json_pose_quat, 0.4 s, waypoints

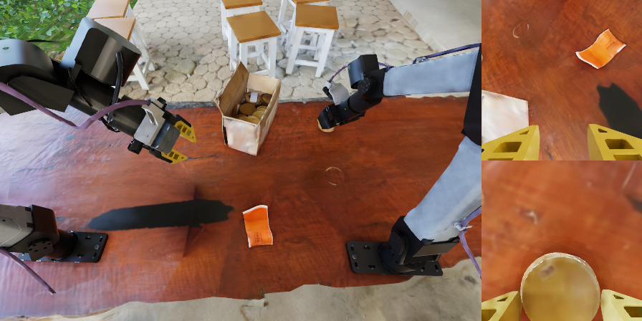R 416 -328 34, 39 17 -90, 40 -92 0, 49. L 150 65 229, -7 -73 -68, -83 41 -36, 28. Camera -91 -58 552, 55 4 -84, 4 -100 -2
{"right": {"position": [0.416, -0.328, 0.034], "rotation": [0.044, -0.955, -0.200, -0.216], "gripper": 0.049}, "left": {"position": [0.150, 0.065, 0.229], "rotation": [0.219, 0.423, -0.812, 0.338], "gripper": 0.028}}

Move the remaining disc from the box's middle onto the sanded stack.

{"right": {"position": [0.415, -0.327, 0.032], "rotation": [0.039, -0.955, -0.199, -0.215], "gripper": 0.045}, "left": {"rotation": [0.218, 0.423, -0.812, 0.338]}}
